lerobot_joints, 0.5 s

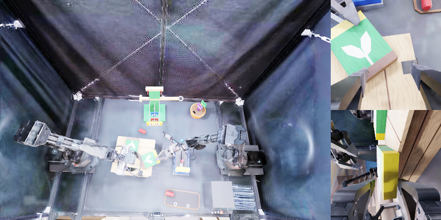R joints -14 20 42 -46 -59 110, -23 13 106, -42 89 -19, 9 -17 -98, 37. L joints -10 -23 50 5 17 -7, -60 116 166, -11 -71 -70, -99 15 0, 46. Camera -228 18 1229, 42 -4 -91, 1 -100 5
{"right_j1.pos": -14.2, "right_j2.pos": 20.4, "right_j3.pos": 42.2, "right_j4.pos": -45.9, "right_j5.pos": -58.9, "right_j6.pos": 109.7, "right_grip.pos": 61, "left_j1.pos": -10.0, "left_j2.pos": -23.1, "left_j3.pos": 49.6, "left_j4.pos": 5.4, "left_j5.pos": 17.4, "left_j6.pos": -6.7, "left_grip.pos": 76}

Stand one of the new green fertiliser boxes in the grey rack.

{"right_j1.pos": -14.0, "right_j2.pos": 17.9, "right_j3.pos": 41.6, "right_j4.pos": -46.6, "right_j5.pos": -57.1, "right_j6.pos": 111.8, "right_grip.pos": 9, "left_j1.pos": -10.0, "left_j2.pos": -23.1, "left_j3.pos": 49.6, "left_j4.pos": 5.4, "left_j5.pos": 17.4, "left_j6.pos": -6.7, "left_grip.pos": 76}
